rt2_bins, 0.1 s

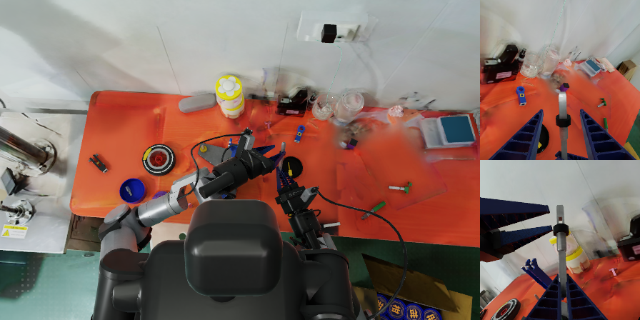R 348 -172 195, 92 36 15, 38 -80 -47, 8. L 393 -161 263, 55 -79 -27, -62 -60 50, 46. Camera 41 -34 1244, 31 0 -95, -1 -100 0

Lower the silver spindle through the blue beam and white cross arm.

0 128 128 128 128 128 128 255 125 135 132 128 128 128 131
